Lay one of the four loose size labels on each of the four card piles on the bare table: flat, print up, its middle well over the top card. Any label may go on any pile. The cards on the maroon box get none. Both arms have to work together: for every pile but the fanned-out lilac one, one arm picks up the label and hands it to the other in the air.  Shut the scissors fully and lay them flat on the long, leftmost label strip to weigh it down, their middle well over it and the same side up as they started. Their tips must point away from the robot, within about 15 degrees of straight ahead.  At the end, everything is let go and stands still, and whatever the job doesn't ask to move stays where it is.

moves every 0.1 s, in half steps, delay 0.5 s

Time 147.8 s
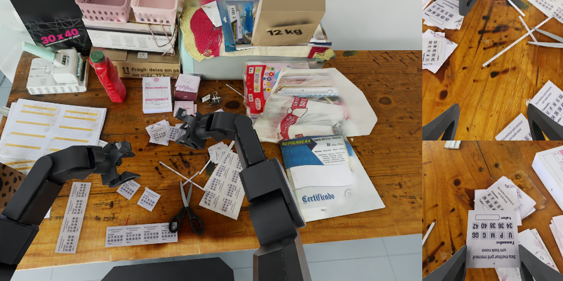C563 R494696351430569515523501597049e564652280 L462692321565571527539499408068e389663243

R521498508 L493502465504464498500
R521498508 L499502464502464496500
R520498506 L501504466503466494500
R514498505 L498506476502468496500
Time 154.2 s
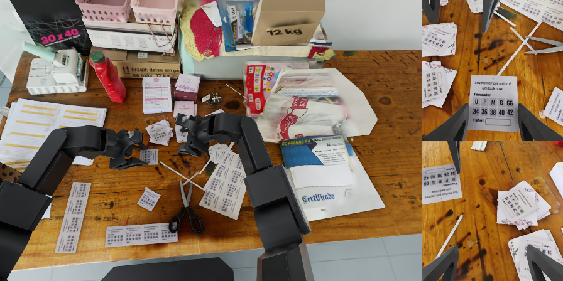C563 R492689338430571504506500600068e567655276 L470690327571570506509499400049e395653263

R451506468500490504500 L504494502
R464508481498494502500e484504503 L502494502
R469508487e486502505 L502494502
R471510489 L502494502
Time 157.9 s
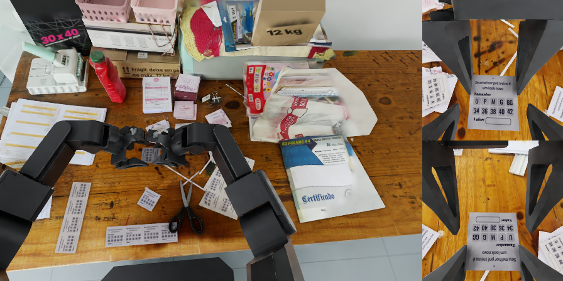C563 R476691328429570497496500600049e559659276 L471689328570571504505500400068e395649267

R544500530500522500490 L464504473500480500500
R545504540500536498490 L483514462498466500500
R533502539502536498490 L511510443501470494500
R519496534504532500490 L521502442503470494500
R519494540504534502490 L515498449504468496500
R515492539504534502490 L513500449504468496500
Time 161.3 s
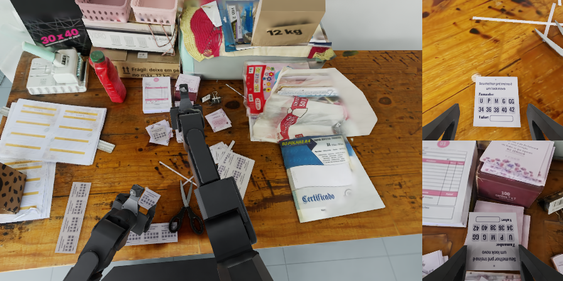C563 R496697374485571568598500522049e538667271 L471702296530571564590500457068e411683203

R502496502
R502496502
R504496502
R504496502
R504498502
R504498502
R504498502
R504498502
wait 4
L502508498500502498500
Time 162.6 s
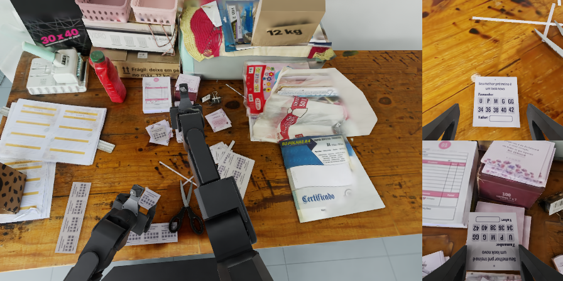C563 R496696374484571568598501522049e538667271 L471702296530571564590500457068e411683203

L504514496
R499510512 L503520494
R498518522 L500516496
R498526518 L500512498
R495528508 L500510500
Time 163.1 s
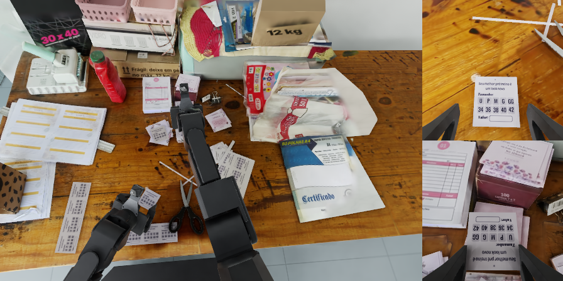C563 R496696374484571568598500522049e538666272 L471703296531571564590500456068e411683203

R492528497 L500512498498500498495
R490524495 L500516498498500500495
R488514497498500502515e503494506 L498516496496500500474
R488510495496500502515e503494508 L496518498496500500477
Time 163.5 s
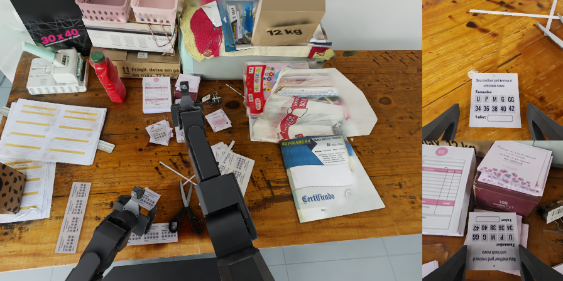C563 R497697378485570570598500522049e538665274 L471705296531571564590500457068e411683202

R496504498498498496512 L494516497496500502488
R508506501 L496516496496500502493
R509482489 L494510497496500502493
R508458477 L494508497496500502493
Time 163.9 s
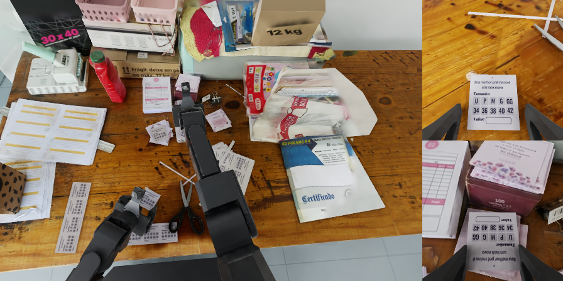C563 R496700378484571569598502521052e538664275 L472705296532569565590500456053e411683202

R501444470506486501500 L494482499
R494460459506474501500 L496460502
R501490446502468500500 L501452514502510498490
R499498444502464500500 L506450525504522496490
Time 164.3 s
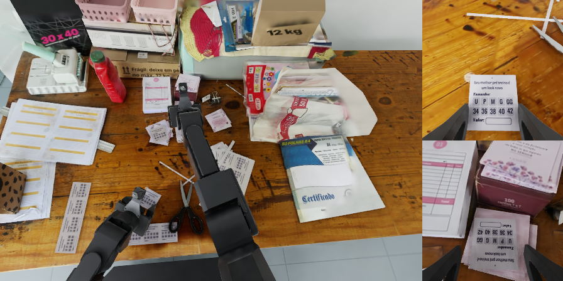C563 R495700377485573566598501522063e539663275 L472705296532569565590500456049e412683202

R497496444502464500500 L498452542508530499490
R493494445502464500500 L488462547510532503490
R493496443502464500500 L484478545506532505490
R495498441500464500500 L488488543502534504490
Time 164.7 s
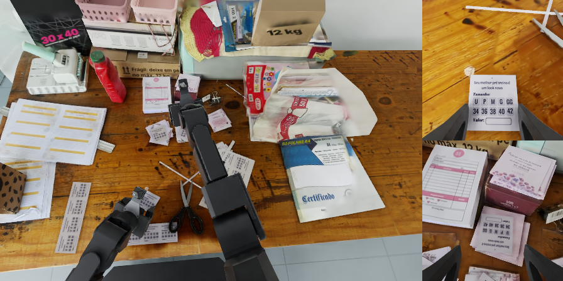C563 R495691371474571565593501536063e545665272 L473704294534573559588497453049e410683205

R497500442500464498505 L484490545501534506490
R497500444502464498505 L486490545502534504490
R495500441500464500500 L490492541502534504490
R495502441500464500500 L488496541501534506490
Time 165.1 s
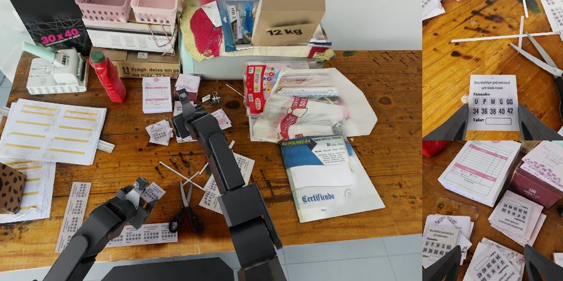C563 R494690361457570557580501560063e556666268 L476696300549570552575497434049e404680216

R495504441500462498500 L488494541502534504490
R495504441500462498500 L488492545500532504490
R495500445500464498500 L486494545499532506490
R495496445500464500500 L486494545499532506490
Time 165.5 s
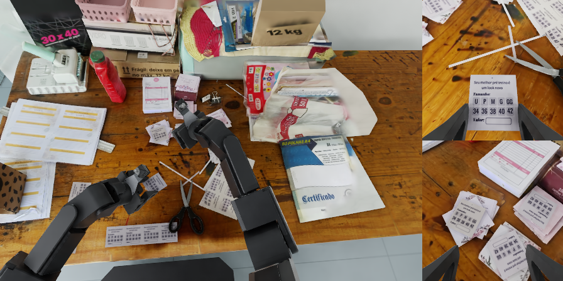C563 R493688351444570544562501579067e564665266 L476694307561570538555498416049e397673231

R495496445500464500500 L486494543500532504490
R496492451502464498500 L490492545500530504490
R494494455502464500505 L493492537498522502490
R492498457500464500505 L501490530498518500490
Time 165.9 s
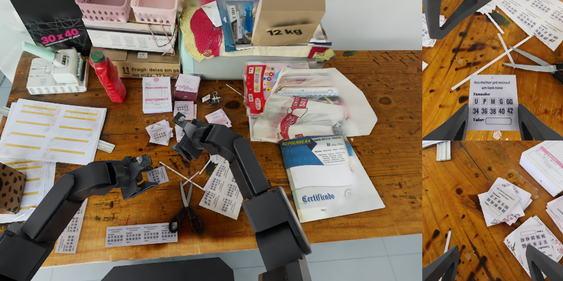C563 R493690339435571526539501592067e570662266 L478691313568570522531500405049e394665246

R485506465498472498500 L503494514498510500490
R482512474498482498500 L499496512
R482512480498488500500 L502494504
R477512488 L502492504
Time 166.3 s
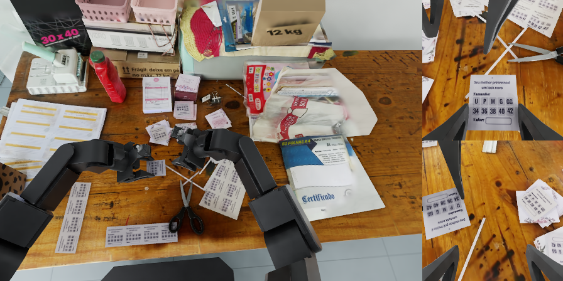C563 R491688328429570508512500599069e574659268 L476690320570571507509501400049e394656258

R474510496 L502492502
R468508495 L502492504
R464508493 L502492504
R466508493 L500494504
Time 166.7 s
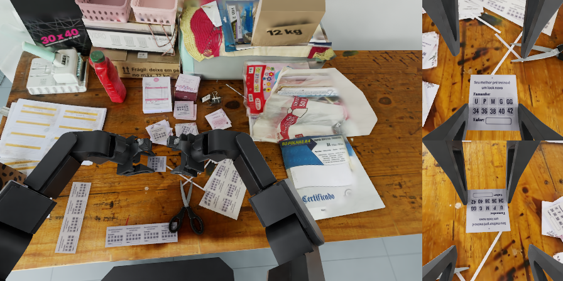C563 R490689322430571497497500600071e574657270 L476690321570571503505499400049e396653263

R468510493
R468510493
R473508492
R479506492
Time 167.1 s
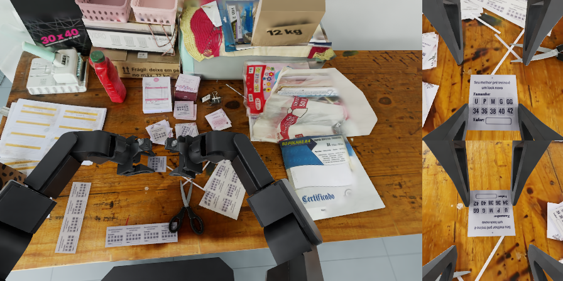C563 R487690322430571497496500600071e572657270 L476690322570571503505500400049e396653263

R483506492
R483506492
R483506492
R487504493
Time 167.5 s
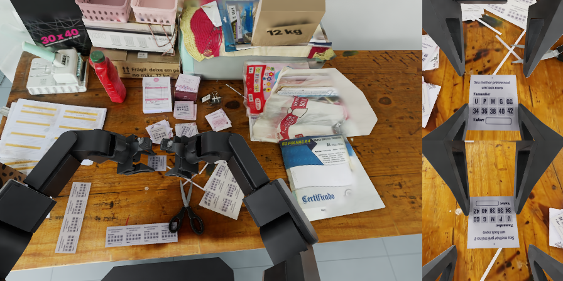C563 R485691322430571497496500600071e571658271 L476689322570571503505500400049e396653264

R494504497
hold
hold
hold
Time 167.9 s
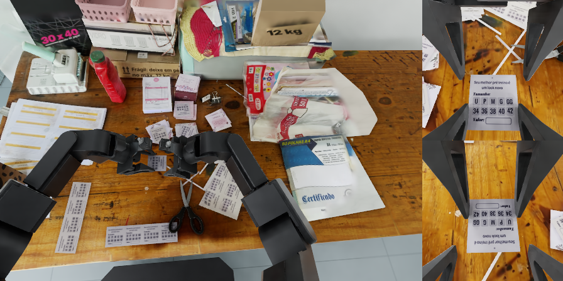C563 R484691322429571497496500600071e570658271 L476689322570571503505500400049e396653264

hold
hold
hold
R492500501
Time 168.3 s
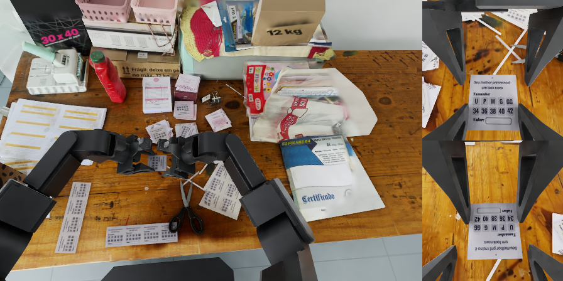C563 R483691322429571497496500600071e569659271 L476689322570571503505500400049e396653264

R486500503
R488500501500500500470
R496500500500500500470
R502500502500500500483
R502498500500500500493
R502498500500500500493
R502498500500500500493
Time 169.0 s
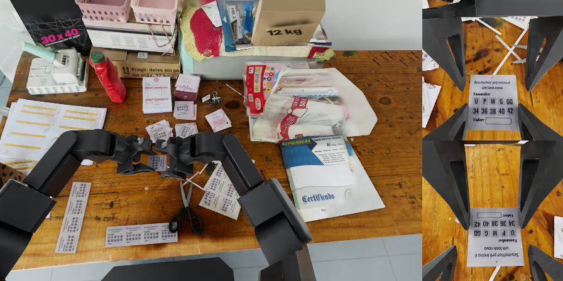C563 R481692321429571496495501600059e568659271 L476689322570571503505500400049e396653264

L498498502500500500521
L500498502500500500521
L500498502500500500516
hold
hold
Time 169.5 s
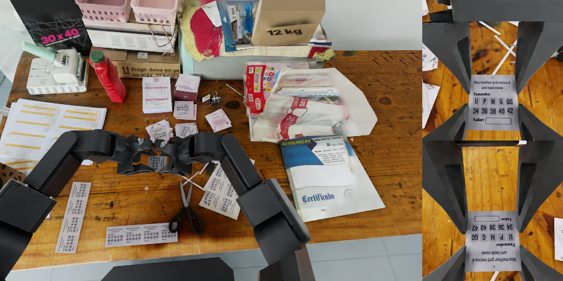C563 R481692322429571497496501600049e567659271 L476689321570571503504499400049e396653264

hold
hold
R525498508502504500490 L483500490500496500500
R551500517502508500490 L467498485500490502500
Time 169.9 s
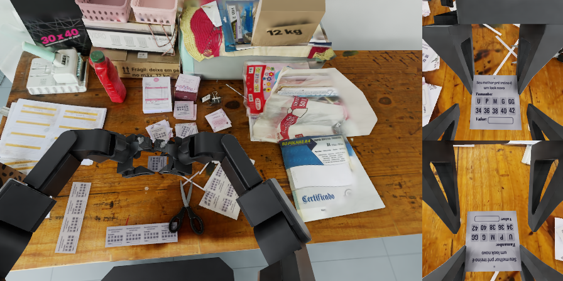C563 R481692322429571496496501600049e568659271 L476689322570571503505500400068e395653263

R569504536500522500490 L476502474498478504500
R575504555500536498490 L499504466496470504500
R547506532500524500490 L521498464500486500500
R542512524500522498490 L531492465502486498506
R551510541500530498490 L528492474500472502506
R544506530500522498490 L531490469502484500500
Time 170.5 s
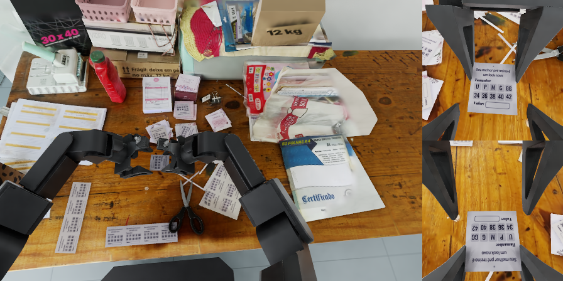C563 R488691327429570504506500600049e570659270 L472690321567573511519497402068e393655259

R549508532500524498490 L544494458500486498500
R554512543500532500490 L537492469500474502500
R546512530500524498490 L537486469502486498500
R551512531500524498490 L541492464500486498505
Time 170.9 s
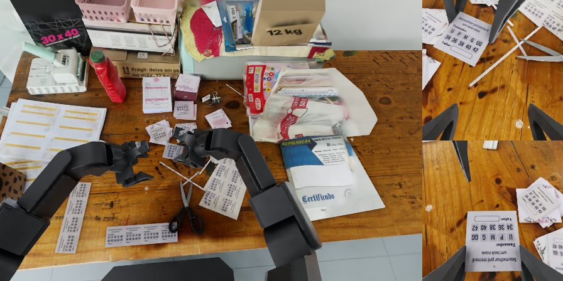C563 R494692334430570515522501598049e574659268 L473691319562576520535496407073e393660252

R558512543498532498490 L533494473500472504505
R549512530498524498490 L537488469502484496500
R551516533498524498490 L544490460500484496500
R561520542498534498490 L529494470498470504500
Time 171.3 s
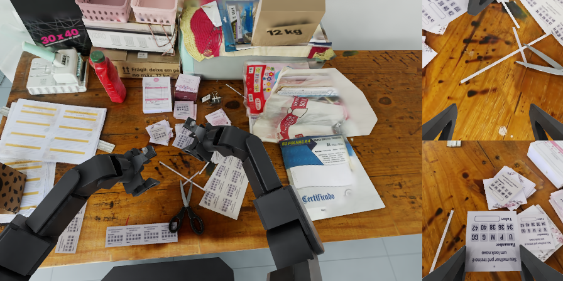C563 R502691342434570528539500592049e575660265 L479693312556578527550495413074e398668244

R551518531496526498490 L541486467500484496500
R546518528496522500490 L545486464501486494506
R553518541498532500490 L527494470500472502506
R543514532498526498490 L535492469498484498500
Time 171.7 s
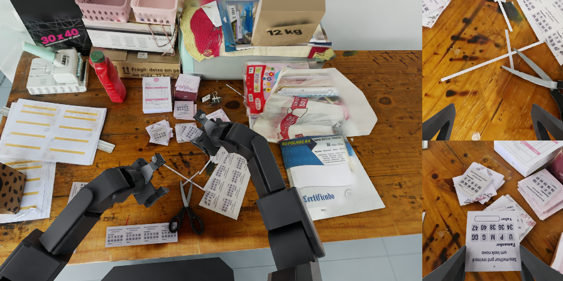C563 R508691349439569538552500585049e576660264 L481694310548580535564496423077e404674239

R539512532498522500490 L550492458496486496500e548518478
R544514542498530500490 L533494469498472502500e554518477
R533514531498524502490 L537490471500484500500
R516506522500516502490 L548494458496486496505
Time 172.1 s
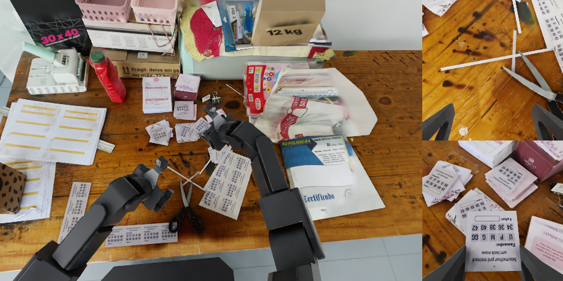C563 R519693357449570549569499572049e576661264 L484694307537582544578498438082e412678234

R516504525500516502490 L531494467498472502505
R510504519500510502490 L548496456496468500505
R505502512 L559496451496470498500
R499502506 L548504458494468499500e579506471
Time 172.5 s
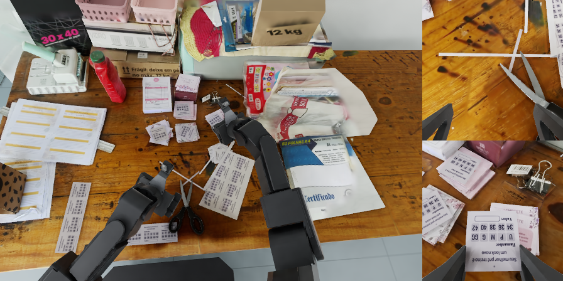C563 R527696363458572556580500560049e576661263 L491695301531583546586496449082e422682229

R500502504 L538514461492466503500e573500474
R498500504 L533524471493480505500
R498500504 L530528475494492499500
R496500504 L514530481496496502500
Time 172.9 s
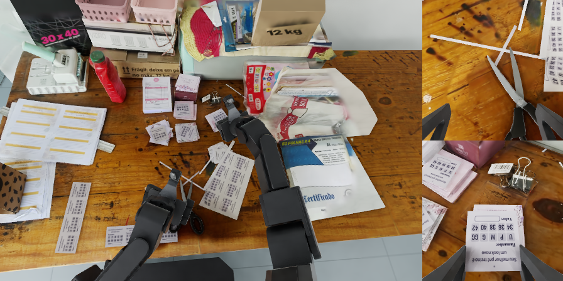C563 R529696366462571559584500555049e575661264 L495693296516584552596499471087e435685223

L507520487
L509516489
L509514491
L509516491
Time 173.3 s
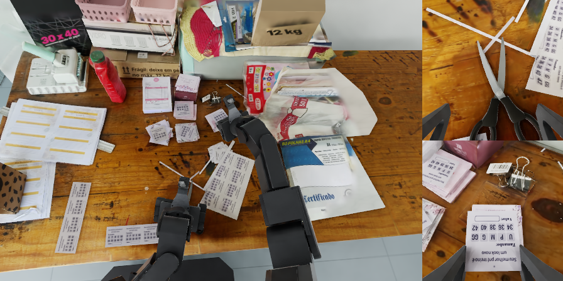C563 R530696366462571559584500554049e575661264 L500697291507586550599499488087e445685219

L509518491e493500505
L507518491e491500509
L503510494
L494504499
